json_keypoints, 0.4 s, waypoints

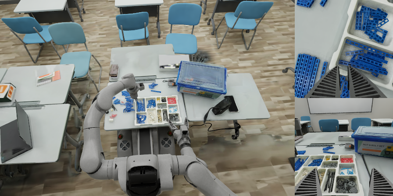R 362 -249 158, 93 2 -37, 2 -100 -3, 119. L 624 59 52, 12 -6 -99, -94 -33 -9, 18. Camera -129 -33 1271, 53 -1 -85, -5 -100 -3
{"right": {"points": [251.0, -251.5, 202.4, 361.4, -179.2, 160.0, 363.6, -317.9, 156.4]}, "left": {"points": [609.9, 66.0, 171.1, 606.3, 53.0, 50.3, 642.3, 65.5, 53.9]}}

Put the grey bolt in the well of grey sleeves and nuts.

{"left": {"points": [631.2, 102.2, 164.6, 628.7, 91.2, 43.6, 664.5, 103.9, 47.7]}}
